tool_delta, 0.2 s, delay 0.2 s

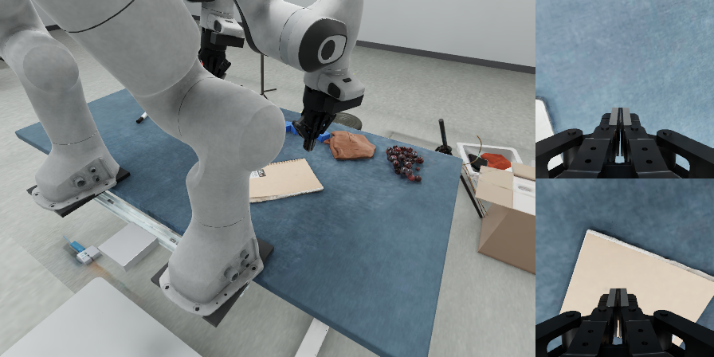R 107 394 615, -9 100 3, -80 -5 -60, 1. L -179 343 861, -22 97 -14, -74 -26 -62, 1. Camera 545, 0 64 77, 100 -1 0

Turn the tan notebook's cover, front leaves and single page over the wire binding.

R544508589494494530499 L617414560475497522499
